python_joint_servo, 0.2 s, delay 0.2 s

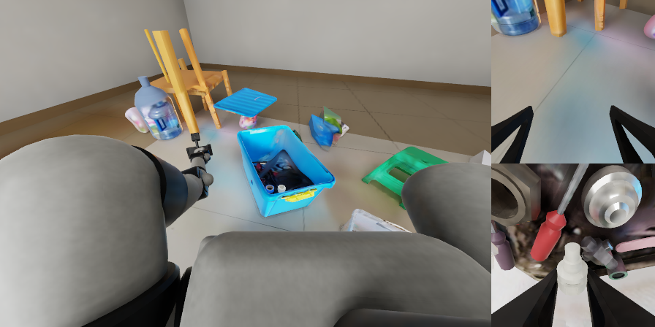R joints -8 77 -64 -67 -51 0 -3, 185 -585 36, 17 -28 -95, 85 52 0, 32. L joints -30 -3 28 -40 -8 7 -2, 718 346 206, 85 24 -47, 27 -96 0, 89. Torso joints 15. Base. Camera 63 59 751, 70 1 -71, 1 -100 -1
right.servo_j([-0.144, 1.350, -1.121, -1.162, -0.894, -0.007, -0.051])
right.gripper.move(0.032)
left.servo_j([-0.516, -0.050, 0.485, -0.702, -0.146, 0.118, -0.044])
left.gripper.move(0.089)
torso.move(0.015)
base.move(0.000, 0.000, 0.000)

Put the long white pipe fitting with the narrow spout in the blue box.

right.servo_j([-0.165, 1.399, -1.174, -1.250, -0.880, 0.008, -0.051])
right.gripper.move(0.000)
